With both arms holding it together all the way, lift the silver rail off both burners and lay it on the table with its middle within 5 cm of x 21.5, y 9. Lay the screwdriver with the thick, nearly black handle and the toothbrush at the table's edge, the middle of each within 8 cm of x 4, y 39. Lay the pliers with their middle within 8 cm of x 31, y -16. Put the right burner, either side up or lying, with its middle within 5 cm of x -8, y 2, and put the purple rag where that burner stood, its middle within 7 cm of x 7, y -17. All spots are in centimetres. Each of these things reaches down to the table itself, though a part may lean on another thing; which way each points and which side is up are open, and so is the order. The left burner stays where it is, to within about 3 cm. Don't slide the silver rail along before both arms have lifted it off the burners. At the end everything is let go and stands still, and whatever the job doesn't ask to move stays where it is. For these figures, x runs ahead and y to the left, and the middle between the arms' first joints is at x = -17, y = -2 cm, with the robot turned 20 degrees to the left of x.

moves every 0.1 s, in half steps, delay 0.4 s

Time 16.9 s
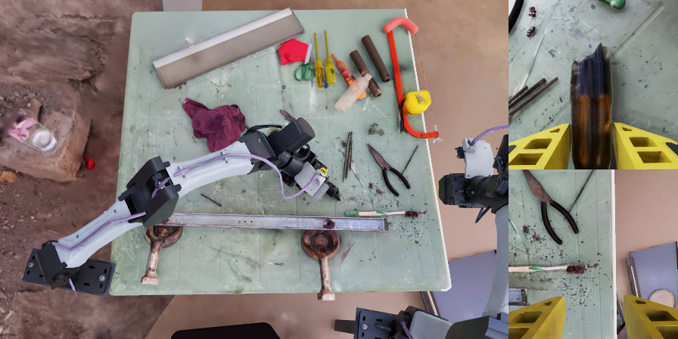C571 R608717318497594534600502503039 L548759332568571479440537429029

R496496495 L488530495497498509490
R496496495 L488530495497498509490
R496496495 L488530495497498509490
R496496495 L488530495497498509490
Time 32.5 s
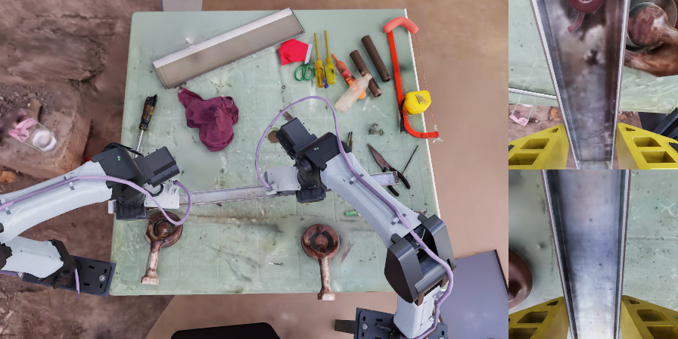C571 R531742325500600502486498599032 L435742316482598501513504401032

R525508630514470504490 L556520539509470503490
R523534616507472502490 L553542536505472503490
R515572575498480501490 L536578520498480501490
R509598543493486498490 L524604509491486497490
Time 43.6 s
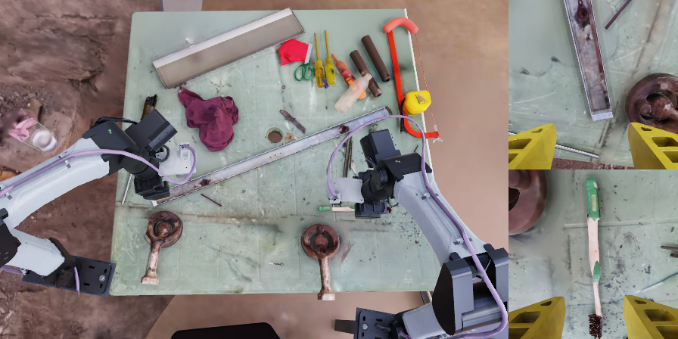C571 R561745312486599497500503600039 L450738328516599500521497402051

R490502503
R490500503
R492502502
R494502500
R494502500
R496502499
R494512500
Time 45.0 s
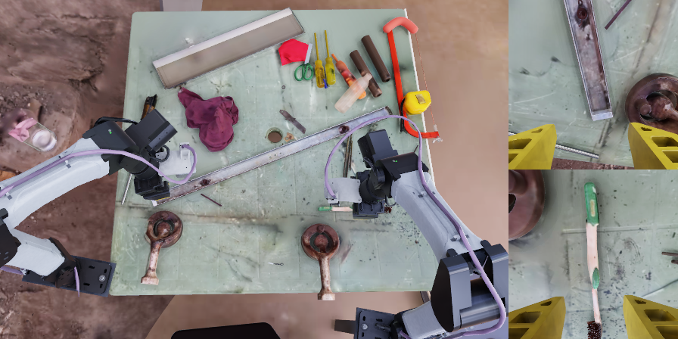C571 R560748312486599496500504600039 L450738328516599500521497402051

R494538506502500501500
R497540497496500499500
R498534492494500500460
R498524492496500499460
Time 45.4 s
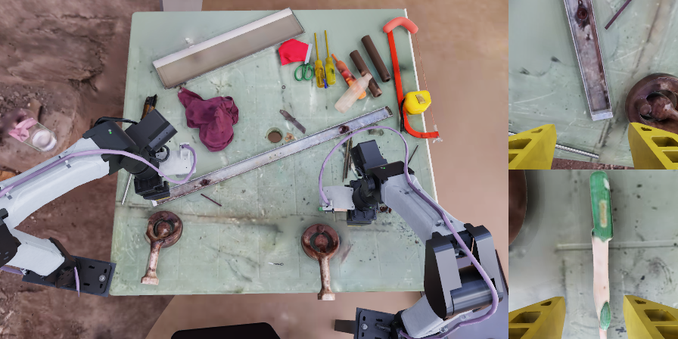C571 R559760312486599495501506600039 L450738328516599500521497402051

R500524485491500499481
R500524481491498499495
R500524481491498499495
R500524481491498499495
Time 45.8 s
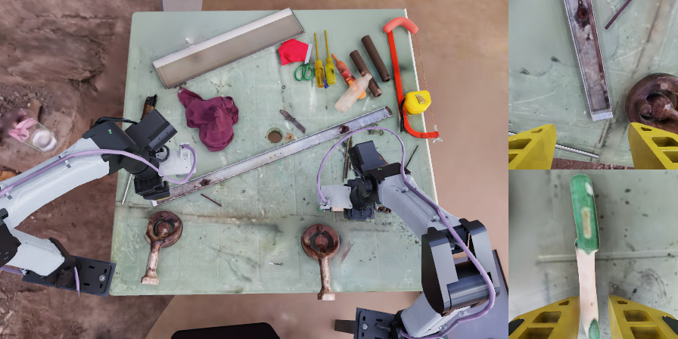C571 R558762313486599497501503600006 L450738328516599500521497402051

R502516485493498498495
R500510487496498499495
R500510487
R500510487
R500510487
R500510487
R500510487
R500510487
R500510487
R500510487
R500510487
R500510487
R499492490498500501495
R500476492
R484446495500498500495
R468418497502496501495
R417410515505494503495
R379416527507494502495
R347442528503492503495
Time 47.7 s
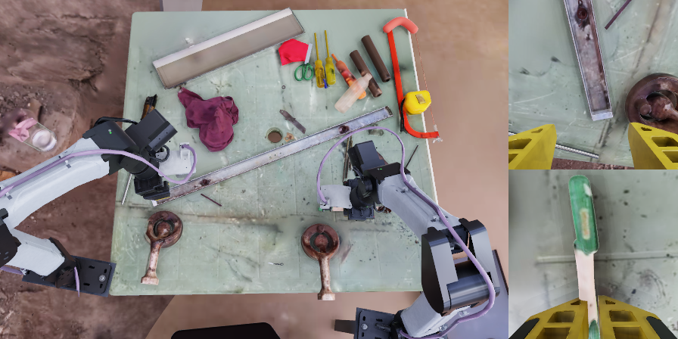C571 R558762312486599494501506600006 L450738328516599500521497402051

R341472521498494501495
R345496518495498497495
R343500521498498499495
R355514524500498500495
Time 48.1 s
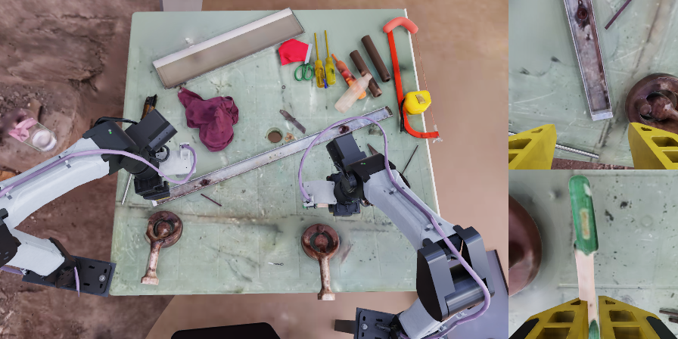C571 R539749314485599496491502600006 L450738328516599500521497402051

R371530523502498501495
R421544516
R458550513
R484536515504506501495
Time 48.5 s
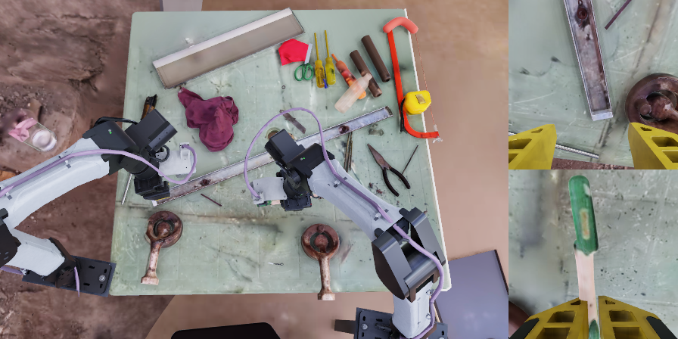C571 R512752316486599493483505598006 L450738328516599500521497402051

R488526522507506504495
R494526521507504502495
R497528518504504499495
R500532515501504498495
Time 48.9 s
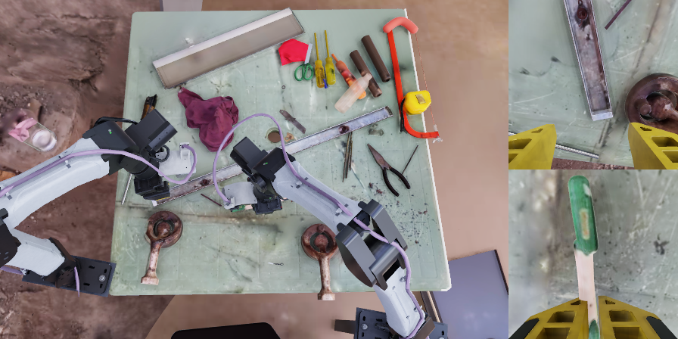C571 R502760315488599490482508598006 L450738328516599500521497402051

R502540512501504496495
R502540512
R502540512
R502540512
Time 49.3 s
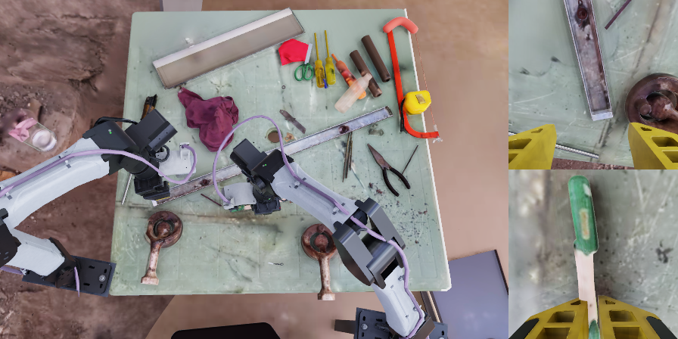C571 R502762315487599491483507598006 L450738328516599500521497402051

R502540512
R502540512
R502540512
R502540512
R502540512
R503520522504504499524
R503500530507506502524
R503500530509506501518
R499504538513504502500
R497486539514504504500
R498466540514504504500
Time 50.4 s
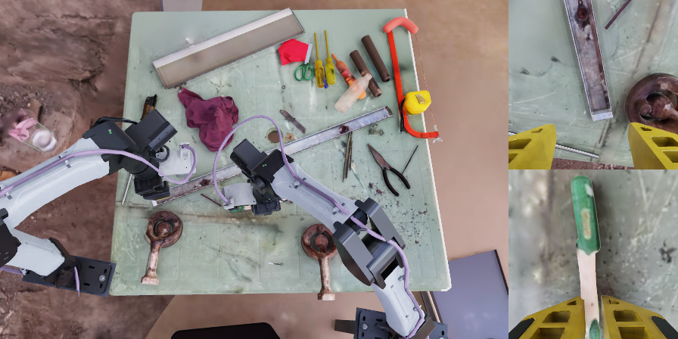C571 R503761313488598487483511598027 L450738328516599500521497402051

R502414533517514507500
R508362527519522509500
R536344487515554508532 L514502498500502500489
R559336455513586509532 L528504496500502500489
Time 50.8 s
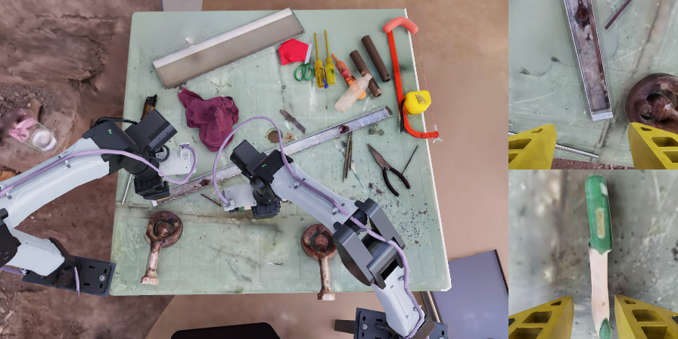C571 R503761314488599488483510598028 L450738328516599500521497402051

R583382424508612506518 L570510491501502502493
R592434411502628501500 L609516488
R587474409500634500500 L650526485501502502500
R579488417505640503500 L667530485501500504500
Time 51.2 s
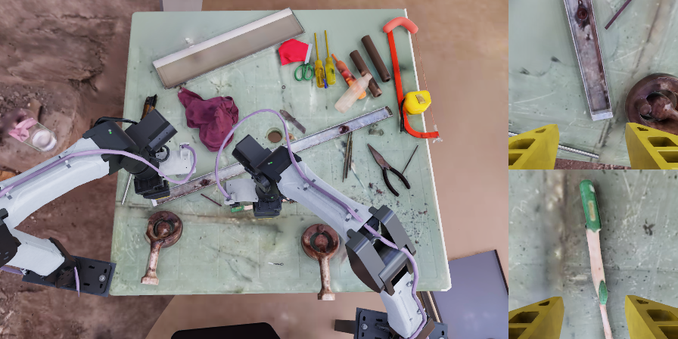C571 R506745312484599495501505600059 L450738328517599500521497402041

R575484425509644503500 L678532485
R575478429514646506500 L679532483503496503500
R567478440514636506500 L654532482502496506500
R567482444511626503500 L628532482500496508500
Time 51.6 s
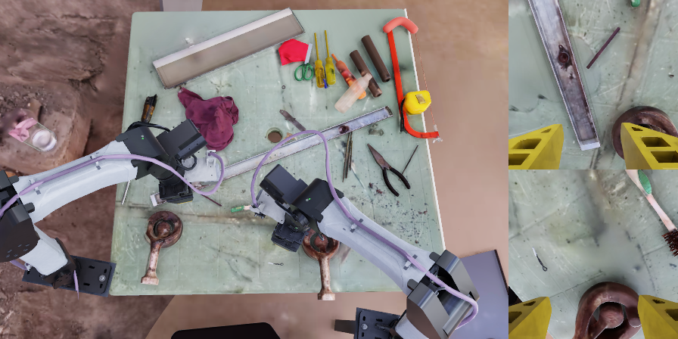C571 R523740293489599499556507582059 L470741324515599498515496401040

R550486464511600501500 L579528486499494511500
R538490480510578499500 L543526491500494513500
R521490500511550501500 L508522491500494513500
R512488511511532501500 L496520495499496511500
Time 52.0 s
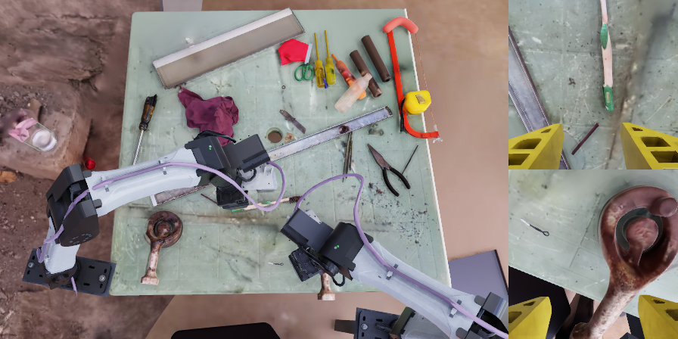C571 R535739280492599507594505534059 L500744322519598499512497401040

R505486517513518502500 L496520495501498510500
R503484518513510502500 L499520496500498508500
R501484518513506502500 L501520496500498508500
R501484516513504502500 L503520497500498506500
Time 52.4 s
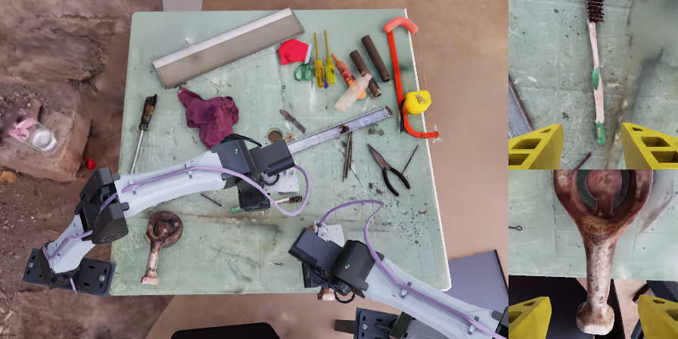C571 R540740276496600508600503506059 L506744321517598499514497401040

R501486516511504503500 L503520497502500506500
R501486516511504503500 L503522497
R501486518511504503500 L503522497502500506500
R501486518511504503500 L503522497500500506500
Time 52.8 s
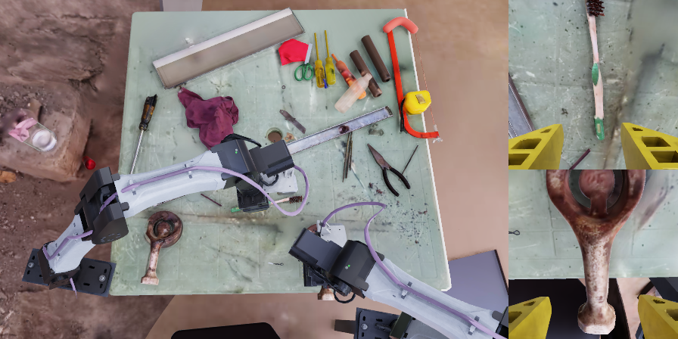C571 R540740276497600508600503503059 L505744321516599499515496401040

R501486518511504503500 L503522495500500506500
R501486518511504503500 L503522495500500506500
R501486518511504503500 L503522497502500506500
R501486516511502501500 L503522497502500506500
R500490513509502501500 L503522497502500506500
R499492509506502500500 L503522497500500506500
R496494507 L503522495500500506500
R496494507 L503520495
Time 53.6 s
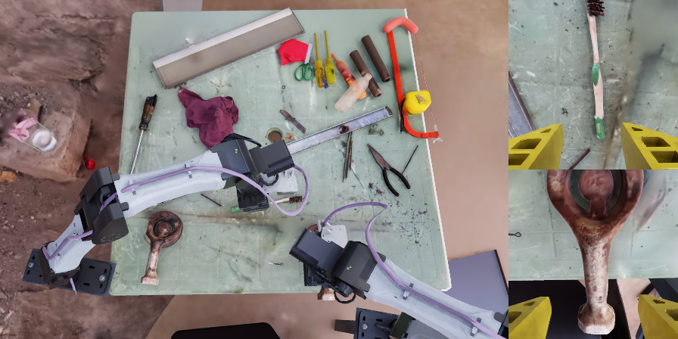C571 R541739277496599511600503503059 L505744321516599499515497401040

R496494507 L503514497
R495494506 L503512497
R495494506 L504512499
R495494506 L503512497
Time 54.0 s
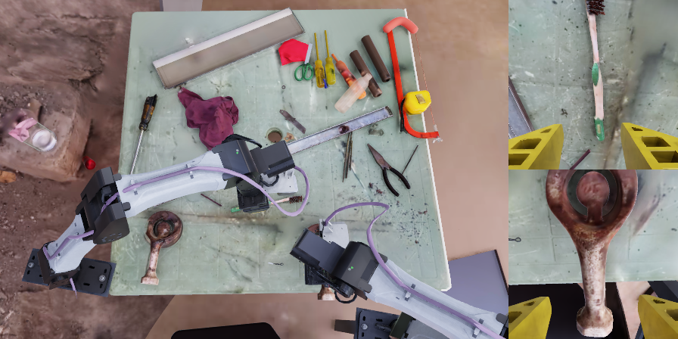C571 R541738277497599512600503502059 L505745321515599499515497401040

R495494506 L503512497
R495494506 L503512497
R495494506 L504512499
R495494506 L503522497501496504500
R495494506 L505530494501494504500
R495494504 L505562494501494504500
R495494504 L504594493499494504500
R497496503 L505602496
R497496503 L511592501
R497496503 L518566505
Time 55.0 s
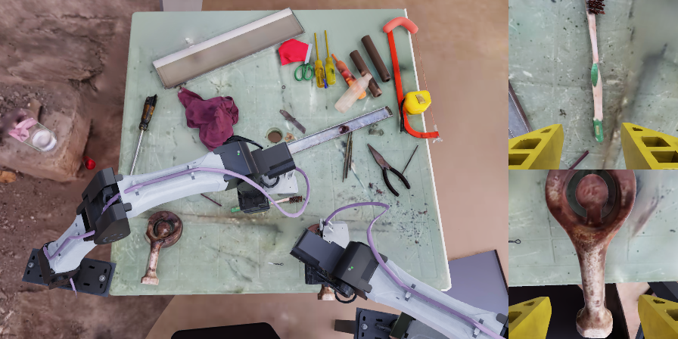C571 R541738278497599513600503501059 L505747320515599499516497401040

R497496503 L516548504
R497496503 L511542501
R496496501 L501544498501500504500
R496496501 L494548495498500507500
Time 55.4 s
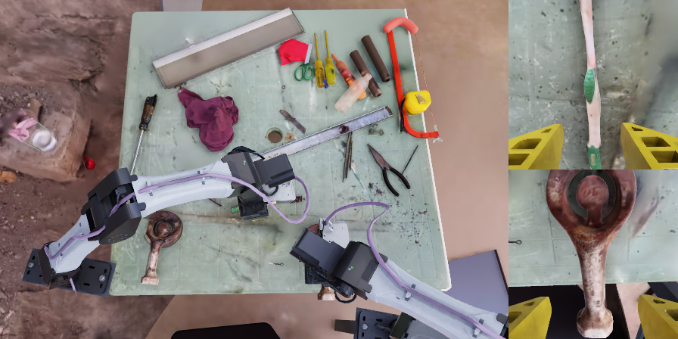C571 R541738278497599513600503501059 L504760320512599498518496402040

R496496501 L494550495499500509500
R497496503 L492548494497500509500
R497496503 L490558495497500511500
R496498501 L490556495497500511460
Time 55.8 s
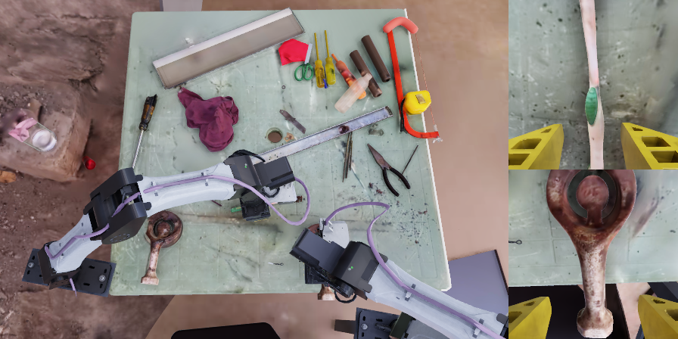C571 R541738278497599513600503501059 L505764320513599499518496402040

R498498501 L490556495497500511460
L487554491495500512481
L487550491495500512495
L485550492495500512495
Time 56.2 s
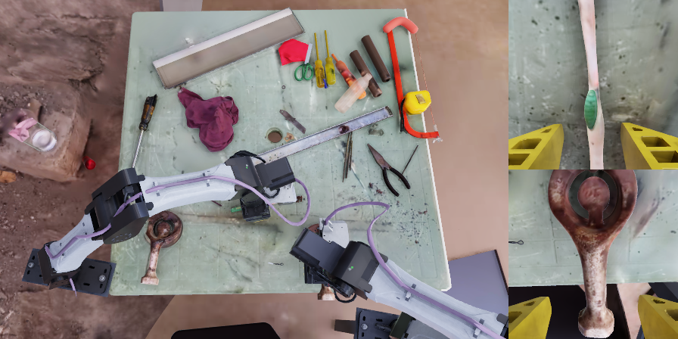C571 R541738278497599514600503501059 L505764321513599500518498402019

L485550492495500512495
L489532493496500507495
L494512495499500504495
L494512495
L494514495
L496514495
L496512495
L498514494
L498514494
L499512496
L499512496
L498512494
L499512496
L499512496
L499512496
L499512496
L498512494
L499512496
L499512496
L499512496
L499512496
L499512496
L499512496
L497512497
L497512497
L497512497
